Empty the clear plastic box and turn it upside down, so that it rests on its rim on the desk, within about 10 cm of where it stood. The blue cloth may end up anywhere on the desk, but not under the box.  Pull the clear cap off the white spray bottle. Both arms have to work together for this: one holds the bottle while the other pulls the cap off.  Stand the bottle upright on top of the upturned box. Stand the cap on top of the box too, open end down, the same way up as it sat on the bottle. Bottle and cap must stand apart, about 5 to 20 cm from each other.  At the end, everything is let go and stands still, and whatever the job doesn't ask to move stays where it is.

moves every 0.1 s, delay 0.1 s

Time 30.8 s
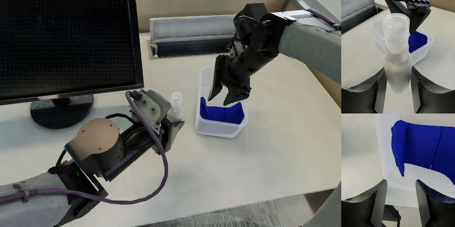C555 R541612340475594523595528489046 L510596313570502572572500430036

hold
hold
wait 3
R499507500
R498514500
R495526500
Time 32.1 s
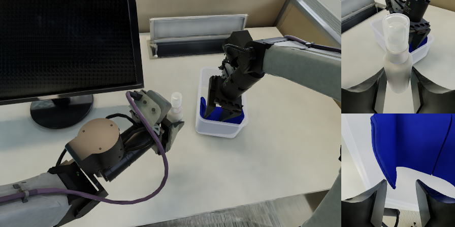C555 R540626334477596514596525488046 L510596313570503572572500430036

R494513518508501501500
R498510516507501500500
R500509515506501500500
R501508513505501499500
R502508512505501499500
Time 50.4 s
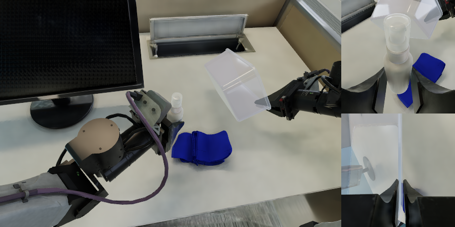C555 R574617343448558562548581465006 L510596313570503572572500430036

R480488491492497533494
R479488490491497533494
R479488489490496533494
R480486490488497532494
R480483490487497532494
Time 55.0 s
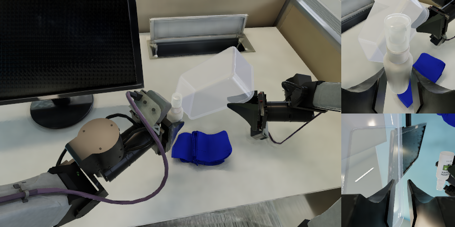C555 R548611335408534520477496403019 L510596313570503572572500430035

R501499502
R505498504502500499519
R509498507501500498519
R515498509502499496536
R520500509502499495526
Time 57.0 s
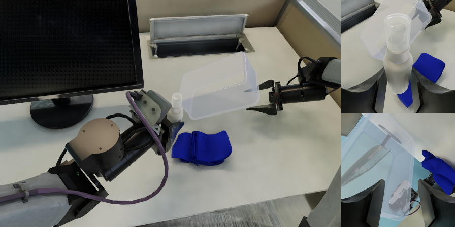C555 R567621347415549520518563424053 L510596313569503572572500430035

R508506502523487501494
R507503503524488502488
R506501503524488504491
R505501502525489505487
R505501503525489505492
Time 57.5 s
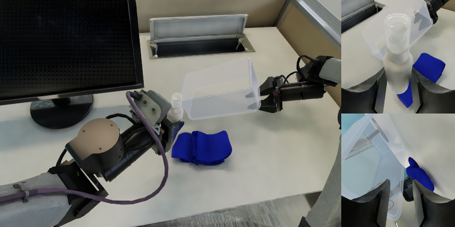C555 R571626350413546519533582453034 L510596313569503572572500430035

R505503501525490506487
R505504501525491507491
R507511498521493507486
R510517497518494506491
R513520495511497502491
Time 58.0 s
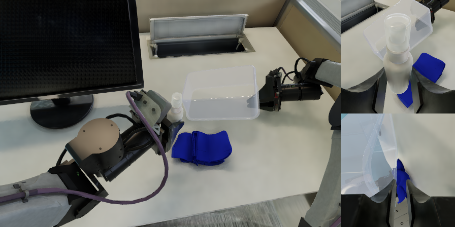C555 R573631352409538519535592483014 L510596313569503572572500430035

R515519495505499499495
R516514494501500494491
R517515493498500489500
R520516493496500485500
R522514493495501482500
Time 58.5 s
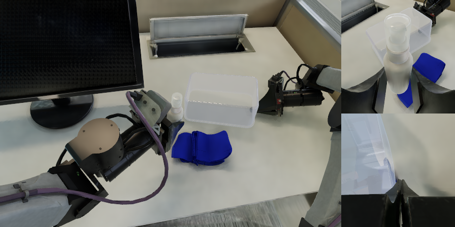C555 R578637351410540519539591490000 L510596313569503572572500430035

R524508493495501482500
R525501494497502484500
R521493498500502487500
R520487499502502491500
R519487499502502493500
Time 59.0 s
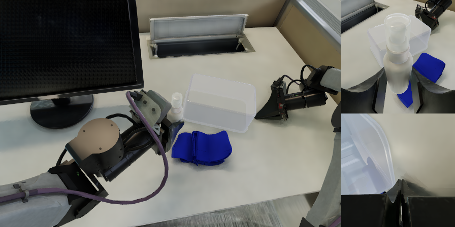C555 R585643348419557514555582484000 L510596313569503572572500430035

R518486499502502495500
R518485499502501495500
R517484499502500495500
R514484497502500497500
R512486495
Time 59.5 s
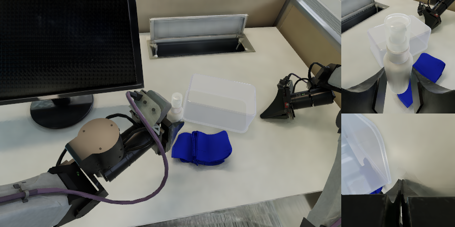C555 R590642348422560516558580485000 L510596313569503572572500430035

R509488494
R508488495
R505490495
R504491495
R503491496
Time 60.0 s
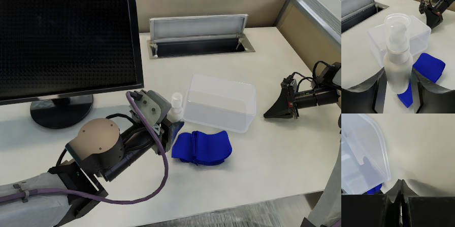C555 R592641348422560516558580485000 L510596313569503572572500430035

R503491496
R503492497
R503492498
R502493500
R501493501
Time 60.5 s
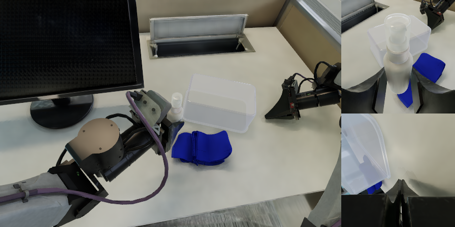C555 R593641347422560515558580484000 L510596313569503572572500430035

R500494501
R500495501
R500498501
hold
R499502500
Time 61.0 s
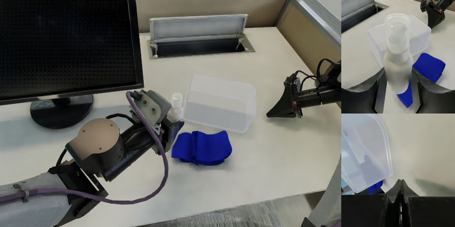C555 R593639347422561516559579486000 L510596313569503572572500430035

R499502500
R499502500
R499502500
R499502500
R499502500
R499502500
R499502500
R501493499 L503500506
R502485499 L507500511500499500490
R500470500502498499514 L514500523500498500490
R497459501505496497513 L519499533
R495455500507495497510 L518499535500497500490
R489456502511493496519 L517502536499497501490
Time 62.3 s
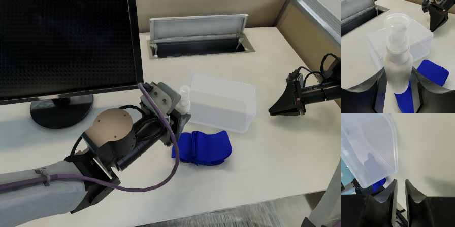C555 R594632347422561516560579487013 L515596320569502572572500431035

R481461503513491495519 L518505536498497502490
R477469504514489495512 L519507536498497502490
R474473503514489495507 L518509538497497502490
R475476503515489496507 L518511538497496503490
R478480504515490496500 L517510537497496503490
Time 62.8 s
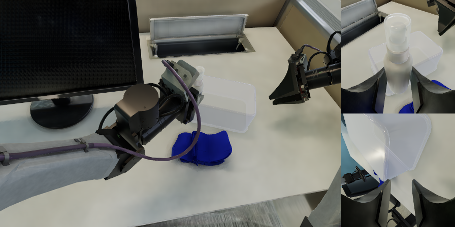C555 R587618348424563517564576506035 L524595334567500574574500433035

R477477508519489495500 L519511536497497503490
R475475510522488494500 L520512537497497503490
R480479511520490495500 L514513529497497503490
R478477512522490495500 L515515529496497503490
R476476513523489494500 L518516531496498503490
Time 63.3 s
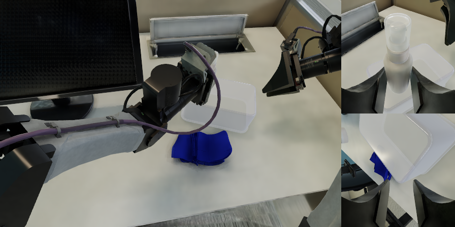C555 R577609348425564517566570527037 L533595347566499575575500434035

R482482512519491496500 L514513526497498503490
R478477514522490495500 L509514520496498503490
R476475514524489495500 L506516516496498504490
R472470515528487494500 L505512514497498503490
R468466515530486493500 L501512510497498503490
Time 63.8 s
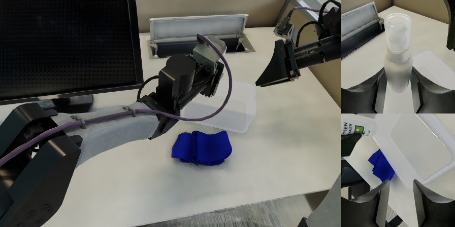C555 R570602349426564519565561545037 L539596354566500575575500434035

R467466515531486493500 L498513506497498503490
R469468516530487493500 L497511505497498502490
R471469517530487493500 L498510505498498502490
R473471518530488493500 L497509505498498502490
R482478518524491494500 L497508505498498502490
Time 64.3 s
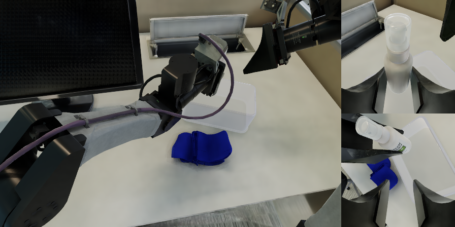C555 R556589350426563524557541571037 L540597355566501575575500434036

R484479517523493495500 L497506504
R487481518521494496500 L498502503
R486480518522494496500
R486479516521494496500
R490482516518496497500
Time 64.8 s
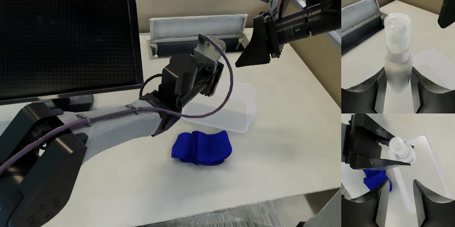C555 R548582351426561527550523583037 L539600357565504576576500435036

R492484515516497498500
R493485516516497498500
R492484516516497498500
R491483515516497498500
R491482515516497498500
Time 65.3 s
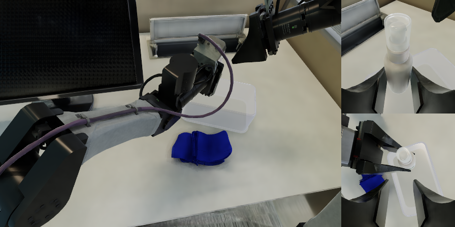C555 R545580351426561529547516587037 L539600357565504576576500435036

R492482515516497498500
R495484515515498499500
R497485515514499499500
R498485515513499500500
R498487515512499500500
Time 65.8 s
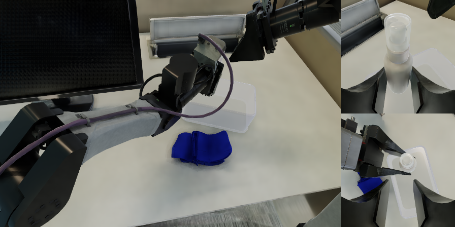C555 R543579351426560529545512589037 L539600357565504576576500435036

R497488515512499500500
R498489513511500500500
R498490511509500500500
R499494508506500500500
R499499507
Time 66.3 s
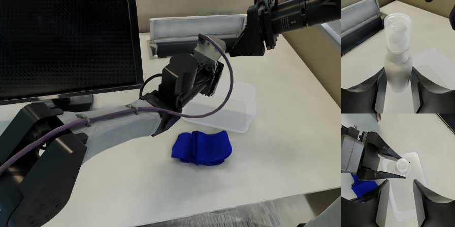C555 R543575354426558534544504590037 L539600357565504576576500435036

R500502504
R500503502
R500503501
R500504500
R500504500
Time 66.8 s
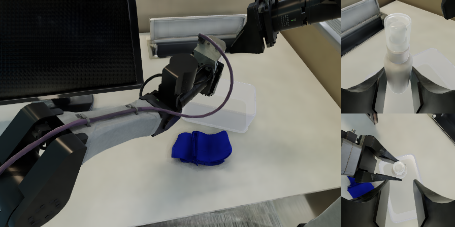C555 R543574355426557536544501590037 L539600357565504576576500435036

R500504500
R500504500
R500504500
R500503500
R500504500
R500503500
R496506501
R492510502
R484516505
R479519509
R481515511
R485511513
R492507511500503501500
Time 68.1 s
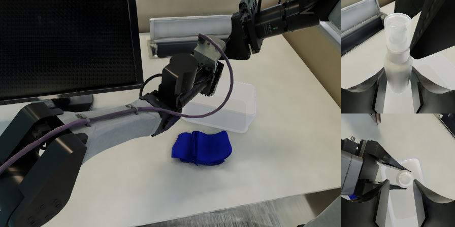C555 R536580355426558534542501591038 L539600357565504576576500435036

R496506509499503501500
R500505507499503501500
R500505506498502501500
R500505505
R500505505
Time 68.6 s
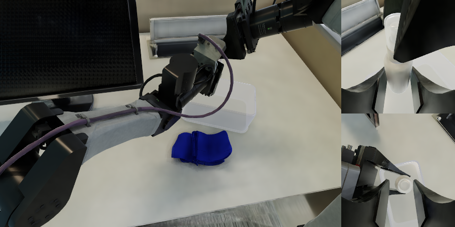C555 R535581356426558535543501590038 L539600357565504576576500435036

R501502504
R501499503
R501497502501501501462
R500497502501501501462
R499498499500499501480
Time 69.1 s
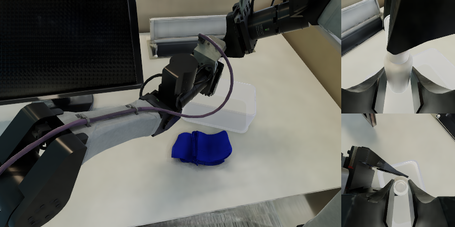C555 R535582358427558535545502589021 L539599357565504576576500435036

R499498498500499501480
R499498498500499501480
R499493498
R499488498
R498476498
R498466498
R499465498 L500505499
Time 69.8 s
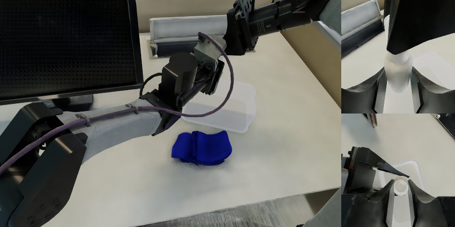C555 R535580358427559535545503589021 L540597357565501576576500435036

R499467498 L499513498497500502490
R499475497503499501490 L498520497495500504490
R498479497504499501490 L497524497494500505490
R498480497505499502490 L497525497494500506490
R499480497505499502490 L498525497494500505490
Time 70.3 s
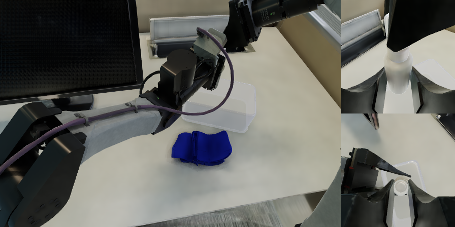C555 R535576358427560533545505589021 L540593358564495576576500436036

R499479497505499502490 L498523497494500505490
R498479497505499502490 L498521498495500505490
R497479498506498502490 L498519498495500504490
R498479498506499502490 L499519499495500504490
R499490497 L502496502
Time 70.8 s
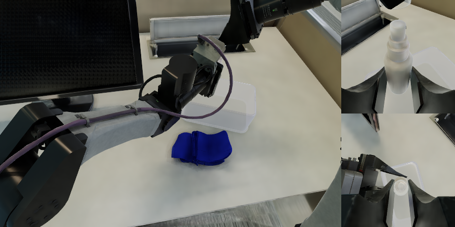C555 R534572359426558535544503590021 L538604356564509576576500436036

R501501496 L505464506509500492490
R502507499 L505464506509500492490
R502509500 L505465506508500492490
R502509500 L505467505508500493490
R501507500 L504472504507500493490
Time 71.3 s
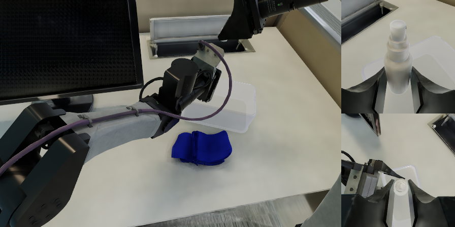C555 R534569358425556536544501590021 L538606356564512576576500436036

R501504500 L502480502506500495490
R501503501 L501484502505500496490
R501502501 L501487501504500496490
R501501501 L501490501503500497490
L500493500
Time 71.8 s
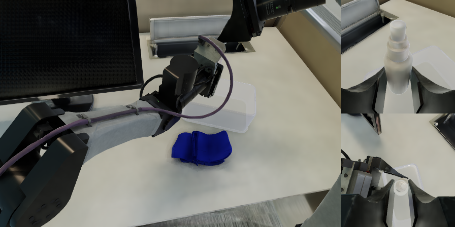C555 R534571357425557535544503590021 L539601357564505576576500436036

L500497500
hold
hold
hold
hold
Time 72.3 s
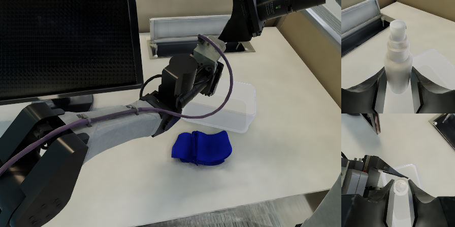C555 R534571358426557535544502590021 L540599357564503576576500436036

hold
R509501498 L500507499
R517502497 L500513499
R530504494 L500517500
R540504492 L499523500
R543505488501496501490 L499531499
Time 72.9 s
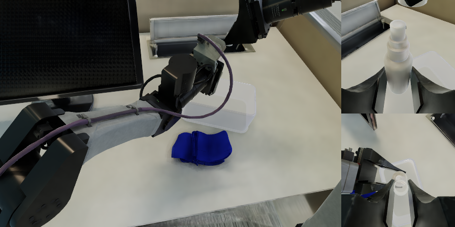C555 R541572358428558537547502588021 L540598357564500576576500436036

R536515485500495501490 L499534499497500503490
R528526483498493502490 L499534498497500503490
R522533482498493502490 L498531498497500503490
R512521488500493503490 L498526498497500503490
R506522492502494503490 L498525498497500503490
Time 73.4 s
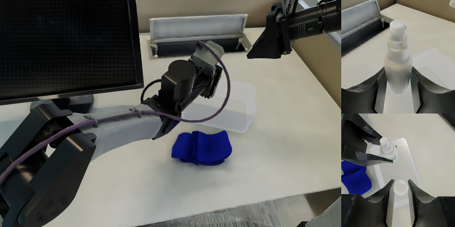C555 R557582355429560536548504587021 L540602357564500576576500436036

R502524497505494503490 L498525498497500503490
R503534497504495503490 L498526498497500503490
R504525501504496502490 L498527498497500503490
R504524503506496502490 L498527498496500503490
R503526504506496502490 L498527498496500503490
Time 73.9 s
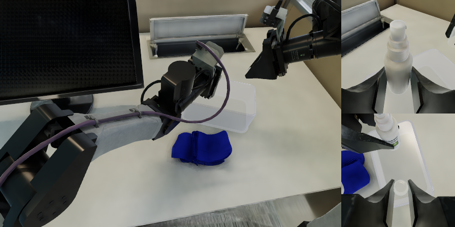C555 R559595352428560534547506588021 L540602358564499576576500436036

R503534501505496503490 L498526498496500503490
R502532502504497503490 L498525498497500503490
R500526504505497503490 L499523498497500503490
R499520505505496503490 L499515499
R498517505504496503490 L500504499
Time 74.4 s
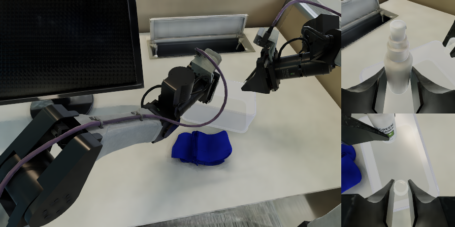C555 R561608352428560535547505588021 L539608357564503576576500436036

R498515503503496503490
R498516501501497503490
R498517500500497503490
R498517500500497503490
R498517499499497503490
